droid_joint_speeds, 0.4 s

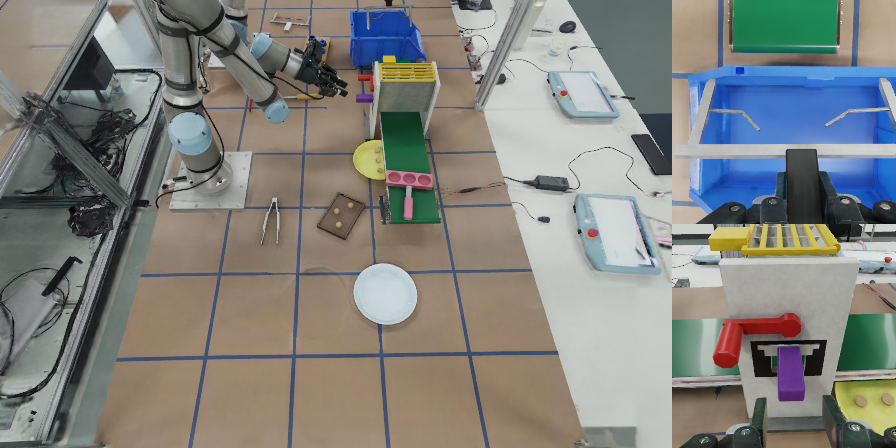R joints 115 -74 142 -216 -113 13, 461 -123 186, 86 -2 -50, -2 -100 0, 42. L joints -79 -109 -83 -76 85 101, 648 336 248, 4 -8 -100, -100 -2 -4, 25. Camera 427 -1124 998, 0 50 -87, 100 -1 -1

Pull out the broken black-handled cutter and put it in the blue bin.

[0.00, 0.00, 0.00, 0.00, 0.00, 0.00, 0.53, -0.04, -0.04, -0.09, 0.09, 0.21, -0.02, 1.00]
